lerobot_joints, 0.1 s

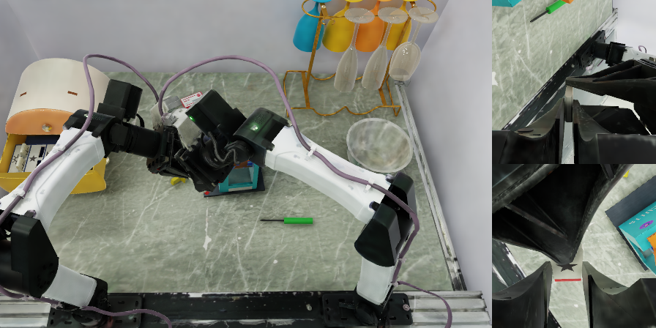R joints 55 104 103 -55 -10 -2, 229 65 222, 18 55 -82, 87 -47 -13, 28. L joints -17 84 71 -48 51 -22, 245 86 229, 6 -84 -54, -19 -54 82, 6. Camera -180 3 960, 52 -4 -85, -2 -100 3
{"right_j1.pos": 54.6, "right_j2.pos": 104.4, "right_j3.pos": 103.4, "right_j4.pos": -55.4, "right_j5.pos": -10.2, "right_j6.pos": -1.9, "right_grip.pos": 32, "left_j1.pos": -16.9, "left_j2.pos": 84.5, "left_j3.pos": 70.8, "left_j4.pos": -48.2, "left_j5.pos": 51.1, "left_j6.pos": -21.6, "left_grip.pos": 7}

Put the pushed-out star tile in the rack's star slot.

{"right_j1.pos": 54.6, "right_j2.pos": 104.4, "right_j3.pos": 103.4, "right_j4.pos": -55.4, "right_j5.pos": -10.2, "right_j6.pos": -1.9, "right_grip.pos": 0, "left_j1.pos": -16.7, "left_j2.pos": 84.5, "left_j3.pos": 70.6, "left_j4.pos": -48.2, "left_j5.pos": 51.1, "left_j6.pos": -21.5, "left_grip.pos": 0}
